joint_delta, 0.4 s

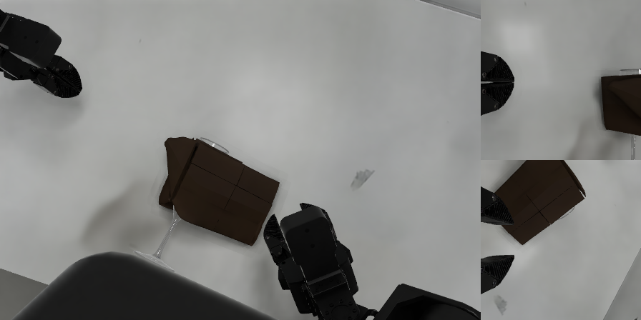R joints 9 -46 49 -139 -40 51 -36, 225 -45 150, 50 36 -79, 64 -76 7, 38. L joints -32 65 -67 -73 4 -15 -52, 326 355 74, -6 -42 -91, -99 14 0, 0. Camera 144 4 966, 17 6 -98, 31 -95 0

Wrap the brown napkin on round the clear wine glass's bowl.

R499505498497496523480499
